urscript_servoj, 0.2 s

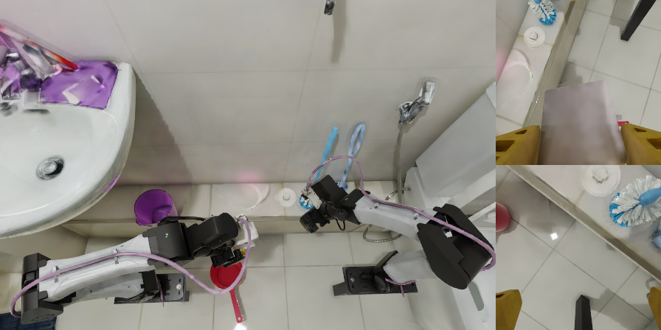R joints 37 85 36 -24 0 0, 217 -187 252, 23 17 -96, 60 -80 0, 91. L joints -72 64 54 -47 -2 0, 94 78 421, 21 -51 -83, -94 -33 -4, 54. Camera -81 46 1185, 47 -1 -88, -3 -100 -1
servoj([0.6466, 1.4856, 0.6237, -0.4180, 0.0009, -0.0013]) # right
rq_move(10) # right
servoj([-1.2621, 1.1106, 0.9470, -0.8188, -0.0436, 0.0001]) # left
rq_move(108) # left

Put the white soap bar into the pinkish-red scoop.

rq_move(9) # right
servoj([-1.2680, 1.1029, 0.8512, -0.7190, -0.0068, -0.0008]) # left
rq_move(122) # left
